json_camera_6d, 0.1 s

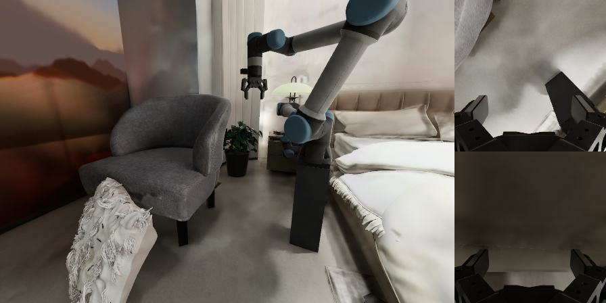R 644 53 1820, 47 56 68, 88 -24 -41, 85. L 145 -284 980, 3 97 24, 93 -11 35, 85. Camera 664, 0 -97 -24
{"right": {"position": [0.644, 0.053, 1.820], "rotation": [0.071, -0.793, 0.606, 0.878, -0.238, -0.415], "gripper": 0.085}, "left": {"position": [0.145, -0.284, 0.980], "rotation": [-0.369, -0.209, 0.906, 0.929, -0.113, 0.353], "gripper": 0.085}}

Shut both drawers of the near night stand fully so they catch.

{"right": {"position": [0.648, 0.047, 1.833], "rotation": [0.073, -0.796, 0.601, 0.878, -0.236, -0.418], "gripper": 0.085}, "left": {"position": [0.145, -0.284, 0.980], "rotation": [-0.369, -0.209, 0.906, 0.929, -0.113, 0.353], "gripper": 0.085}}
